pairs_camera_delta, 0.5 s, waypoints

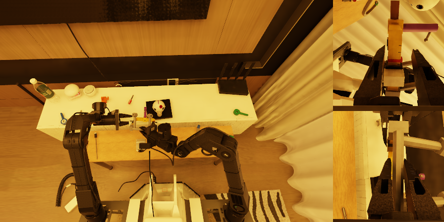R -124 95 834, -74 -33 59, 6 -90 -43, 13. L -201 48 920, 98 -2 21, 7 -91 -40, 31. Camera 982, 0 -45 -89

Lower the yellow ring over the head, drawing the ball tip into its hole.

R: position x=+1 y=-1 z=+2 rotation rx=+0.0 ry=+0.1 rz=+0.0 grip=-13 | L: position x=-6 y=-2 z=+5 rotation rx=+0.0 ry=-1.7 rz=-0.3 grip=-1
